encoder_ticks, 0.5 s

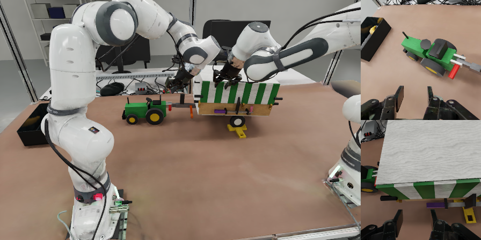R joints -30 -27 81 -127 10 148 56, 392 -42 314, 49 15 -86, -4 -98 -19, 46. L joints -40 13 -12 -108 41 102 -92, 473 208 267, 35 55 -76, 49 -80 -36, 39. Camera -546 287 723, 84 -11 -53, -13 -99 1
1703,1737,2973,601,2164,3737,2682,46,1595,2195,1909,821,2520,3207,1005,39

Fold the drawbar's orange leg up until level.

1982,1697,2575,511,2240,3569,2446,46,1555,2157,1881,659,2755,3155,1220,33
